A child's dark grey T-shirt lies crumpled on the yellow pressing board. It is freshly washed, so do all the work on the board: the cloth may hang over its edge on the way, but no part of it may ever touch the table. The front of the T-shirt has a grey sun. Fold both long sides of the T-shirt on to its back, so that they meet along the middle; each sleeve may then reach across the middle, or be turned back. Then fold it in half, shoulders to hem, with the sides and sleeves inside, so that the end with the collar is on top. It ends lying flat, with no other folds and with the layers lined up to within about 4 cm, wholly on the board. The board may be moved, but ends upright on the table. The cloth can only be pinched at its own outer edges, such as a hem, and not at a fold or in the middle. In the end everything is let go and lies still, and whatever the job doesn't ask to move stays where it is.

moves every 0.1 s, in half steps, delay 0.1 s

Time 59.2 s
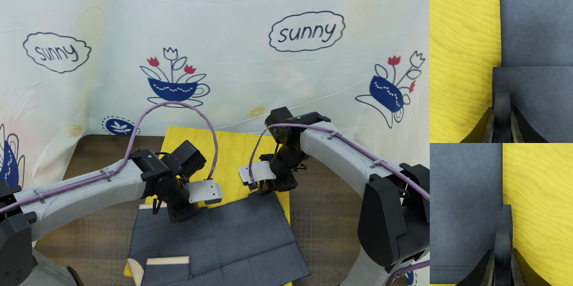C553 R533674343470595492474500597012 L486678328529595507525499403011

R539480552498524500490 L523464595504524496490
R544474536498532500490 L533452594504534494490
R545470526496538500490 L543440592506542492490
R543458510496542500490 L546422580505546490490
R540442500498542500490 L543412566505548490490
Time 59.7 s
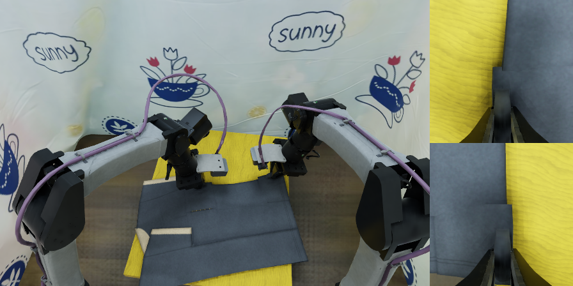C553 R542671351469595497492501600012 L490676347527596501512498401011

R530426493502536500490 L532406538504544492490
R523416485504530500490 L521408517502538494490
R515428485504522500490 L508424496500526494490
R511446485502514500490 L499436486500518494490
R510468492502508498490 L497454486500510494490
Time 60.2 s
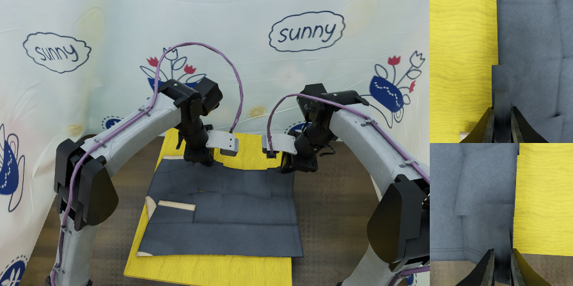C553 R546660349468595502511502599012 L496665355528596496491499400011

R508478498 L502460494502506492490
R506482502 L506464502504504492490
R506480504506502498490 L508464506505502490490
R506480504506502500490 L510464507507502490490
R506480506506502500490 L510466507507502490490
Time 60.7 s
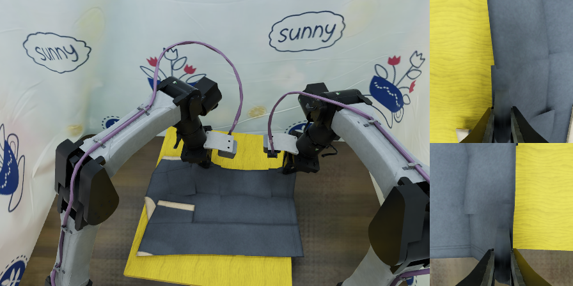C553 R546659348468595501513504599012 L495664353526596493488496401011

R506482506506502500490 L508468508507502490490
R504488504 L506474504506502492490
R504496502 L502482502504500494490
L502484502
L500484502
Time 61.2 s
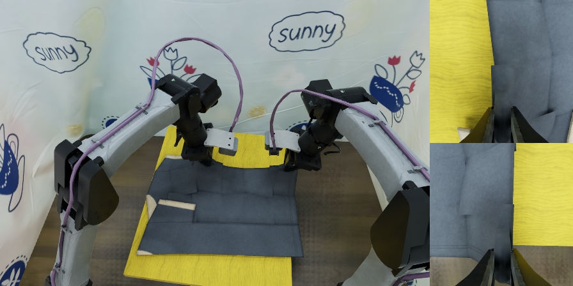C553 R547657349468595504514501599012 L496662353529595494487497401011

L500484502
L500486502
L500490502
L502496502
hold
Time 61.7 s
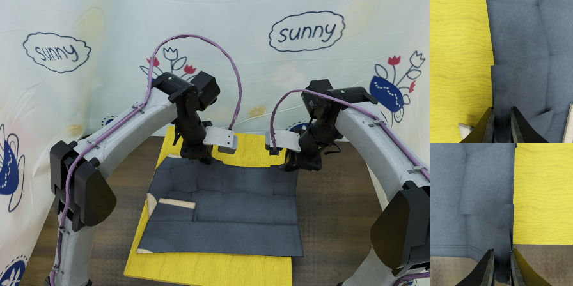C553 R547657349469595504514501599012 L496660353531595495487499401011

L502504502
L500504502
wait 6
R500500496502498498490 L500502494
R500498490 L497500486500498502490
R501492476504496498490 L494494468504496502490
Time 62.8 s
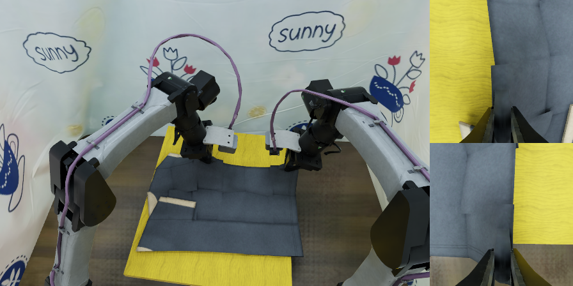C553 R547657349469595504514501599012 L496660354531595496487500401011

R502486462508494500490 L494486450508494500490
R503480444514490499490 L493474434516492499490
R501476434520488499490 L496468426524490497490
R497480438522488497490 L499472432526490499490
R493484446522488497490 L499480444526488499490
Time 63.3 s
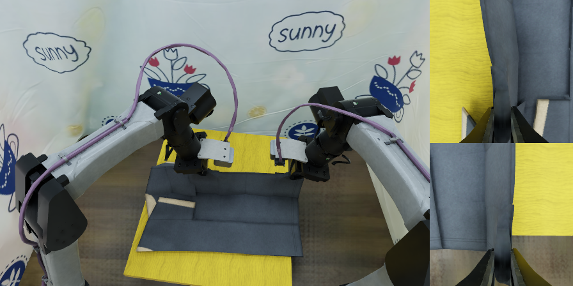C553 R549653339469595509513495599012 L493657341532595501490505401011

R494492464518490497490 L502490468522488501490
R495500478514492497490 L501500482516490501490
R496504490510494498490 L502504498512492503490
R496506498506494498490 L500506502508494504490
R496506500504496498490 L502504502506496504490
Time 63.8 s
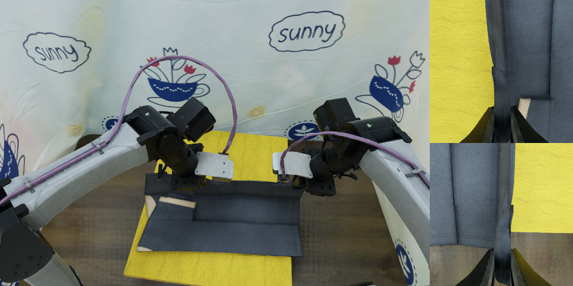C553 R548651333470594516509486599012 L493654335533594512494515401011

R496506500 L502504498
R496506500 L502504496
R496506498 L500504496
R496504498 L500504498
hold
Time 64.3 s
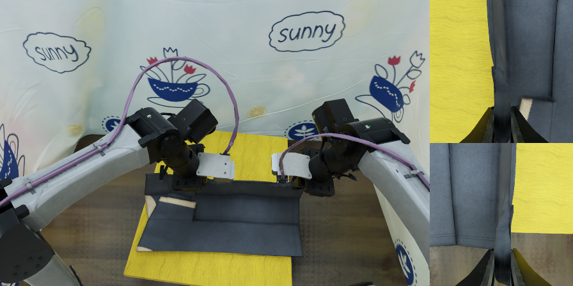C553 R548651333470594517508485599012 L493654335531594514495516401011

hold
hold
hold
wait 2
R500508490510500500490 L500508490508500500490
R499514480518500499490 L501514480518500499490
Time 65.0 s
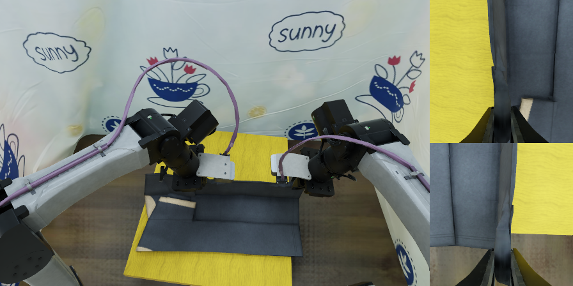C553 R548652333470594518507484598012 L493654335531594515495517402011

R496532462536500500490 L500534462536500498490
R494542458552502499490 L506542458552500493490
R492556464556504499490 L508554466558496491490
R491552482558508501490 L517550483560492489490
R493534510544512504490 L522538507545490488490
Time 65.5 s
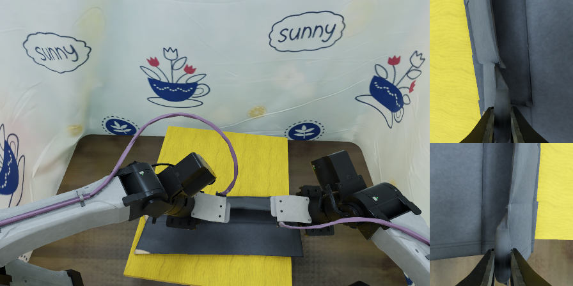C553 R547663318470588536500462593012 L491664322532588534489539409011

R495518524532514504490 L517536513530488493490
R498496532522514505526 L511526515514490497526
R497494528512512505526 L504522508504494500526
R497490522508510506520 L500518504498496502520
R497492518506508506500 L502514506
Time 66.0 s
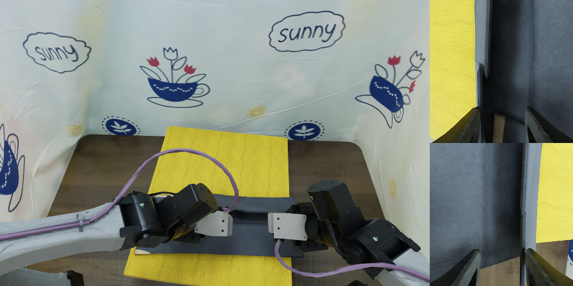C553 R546667318471581550502448585036 L493668322535580549494554416036

R499492514504508504500 L504510506
R499494512502506504500 L504510506
R499496510502506502500 L502510506
R498494506 L502506506
R498496504 L500502506
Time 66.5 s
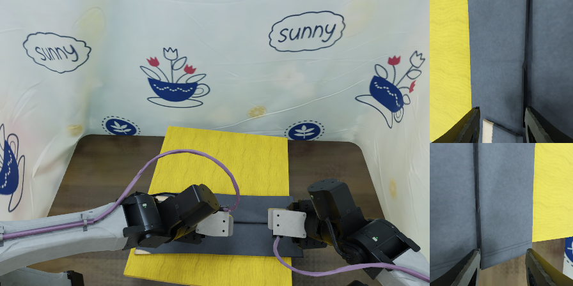C553 R546666320471580553505446584036 L493669322534580549494554416036

hold
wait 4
R502492498 L498494498
R504486496 L498488494
R507470490 L491472488
R511456483498500500500 L487458483500496502500
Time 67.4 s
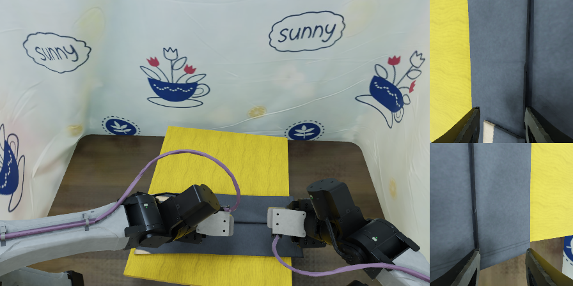C553 R546666320471579554506446584036 L493670322533580549495554416036

R525446485492508500500 L473446477494482502500
R537442486488516499500 L463440472490470502500
R554446499478528497500 L439456473478446507500
R560452505470536498500 L419476472471426511500
R569464517458546500500 L403498473459408512500
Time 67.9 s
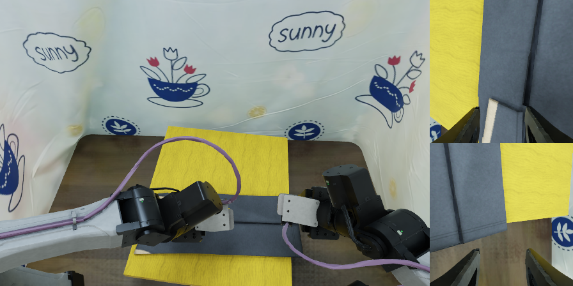C553 R552652322476579556515446583036 L490661320526583550509549413036

R569472519454550504500 L392518471451396514500
R571470518454552508500 L384524468446390509500
R569466515455552512500 L384518468444388503500
R567462513457552516500 L388514462446390495495
R563460511457552518500 L396510457445392489495
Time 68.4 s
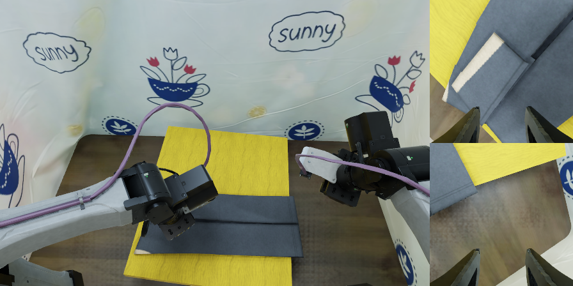C553 R567644333493591541547466582036 L474663318498595533561527426035

R552470503459546520500 L410508454451404484500
R544476496461542520500 L420504452457416482500
R529486485471532517500 L438502453465438484500
R517490479479522513500 L456500456471456487500
R503498472485512511500 L472500463480476493500
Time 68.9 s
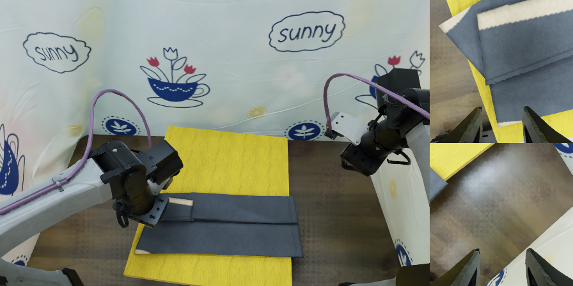C553 R579637340496596528571483568036 L460664316498600509594505467032

R497500474486506509500 L482500467484488499500
R495504478488504507500 L485498471488496501500
R495502482490502506500 L485498473490498502500
R495502484492502506500 L483498475490498502500
R495502484492500506500 L483498475490498502500
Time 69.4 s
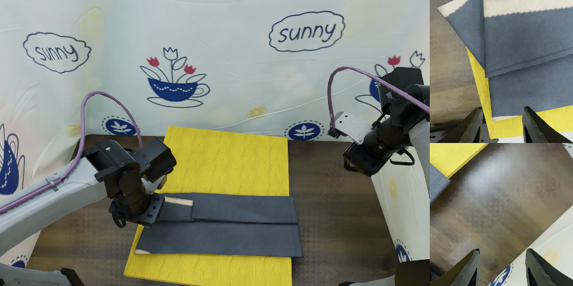C553 R579636338496597525574486566036 L459665315501600504597500474032

R495502486494500504500 L485498479492500502500
R498502490 L489498487
R498502494 L494498492
hold
hold
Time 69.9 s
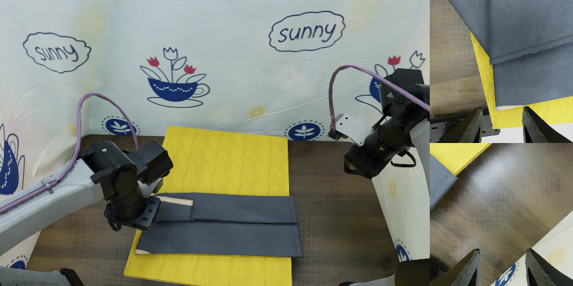C553 R579637337494597522574490566036 L457664312499600501597501474032

hold
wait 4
L500512502
L500522500502498500500
L500544500
L502558502504494498500
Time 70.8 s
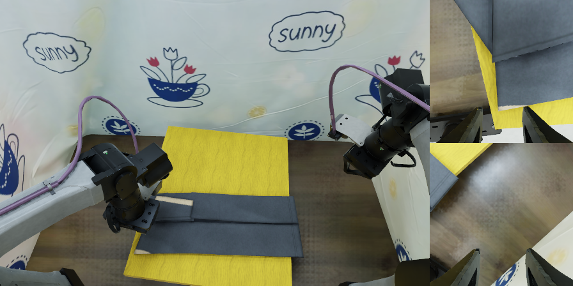C553 R579637337493597522574490566036 L455667311498600499597502474032

L508560506504494496500
L513552511506496494500
L517534515508496492500
L517524515508498494500
L515514513506498494489
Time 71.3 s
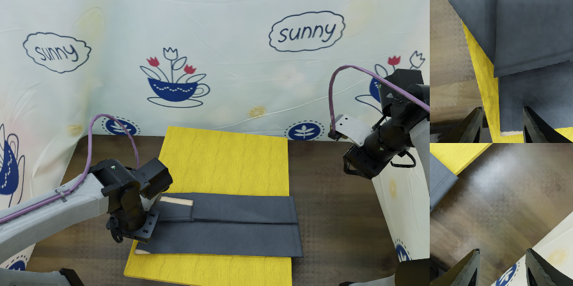C553 R579637336493597522574490566036 L454677309497600499597502476032

L513508511504498496489
L508504510504498498494
L506504508
L504504508
L504504508
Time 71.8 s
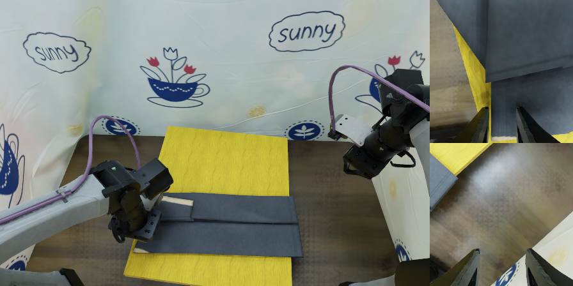C553 R579637337493597522574490566036 L455678310499600499597501476021

L504504508504498500479
L504504508504500500479
L506504508504500498490
L504504506502500500490
L500504502500500500490
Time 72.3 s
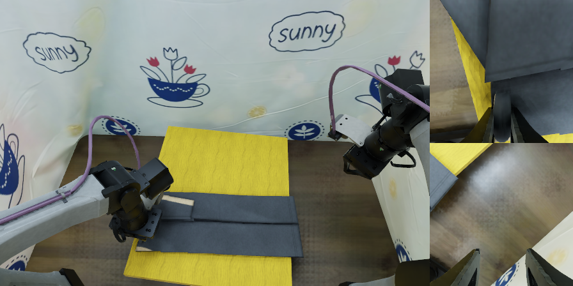C553 R579637337493597523574490566036 L456678311500600501597500477011

L498504498
L498504498
L496504496
L496504496
L496504496
L498504496
L498502496
L496502498
L496502498
L498502498
L498502496
L498502496
L498502498
L496502498
L490494499496500502490
L484486499
L464466500492500504490
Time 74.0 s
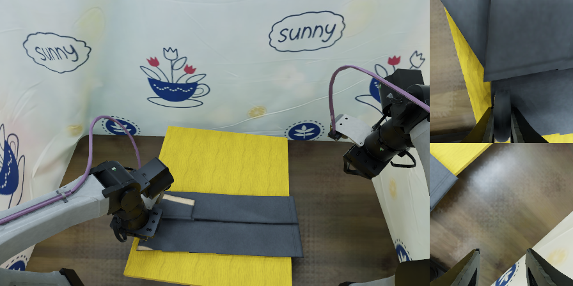C553 R579637337493597523574490566036 L456678311501600501597499477011

L444446501488500505490
L434414499484500505490
L436392497482502503490
L458370492493500476490
L475364483500496450490
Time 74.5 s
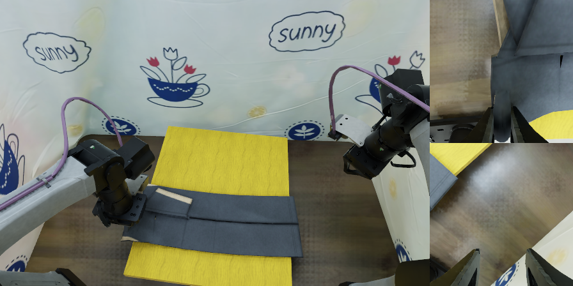C553 R579637337494597523574490566036 L447668315499600496598500482011

L511354477509486431490
L547340476516482421490
L575350478510480419490
L583364482500478420490
L567394485491480432490
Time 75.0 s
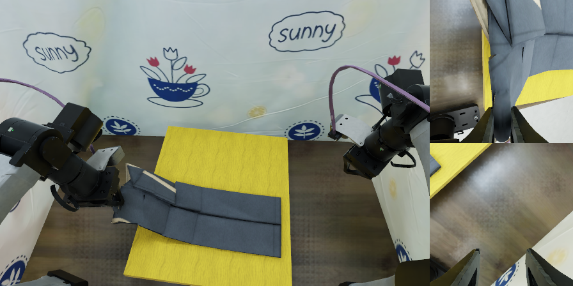C553 R579637337494597523574490566036 L449644317535593506594465494011

L557412485489484444490
L539436486494492460490
L527452487499496474490
L517460489501498482490
L514464491503500484490
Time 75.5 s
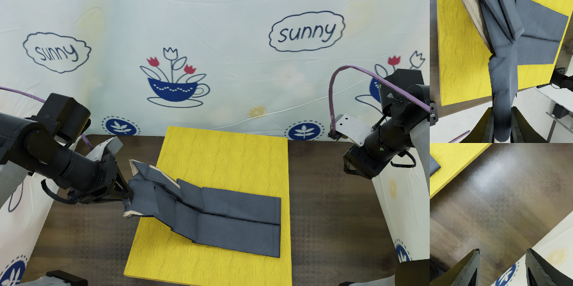C553 R579637337494597523574490566036 L456635316554584504584446505011

L512464493505500486490
L510466494505500488490
L508470494505500490490
L504480494504500492490
L502488494
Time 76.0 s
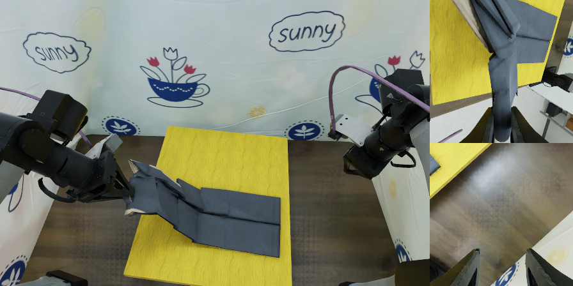C553 R579637337494597523574490566036 L458632315558581505581442505011

L500494496
hold
hold
hold
hold
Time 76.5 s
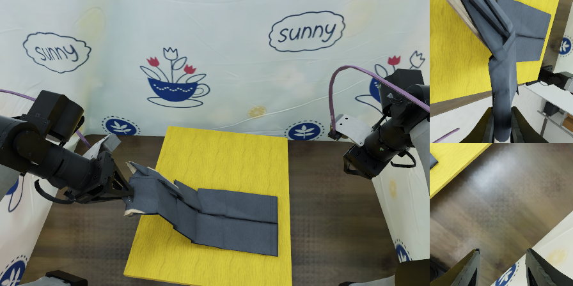C553 R579637337494597523574490566036 L458631315560580505580440505011

hold
hold
hold
hold
hold
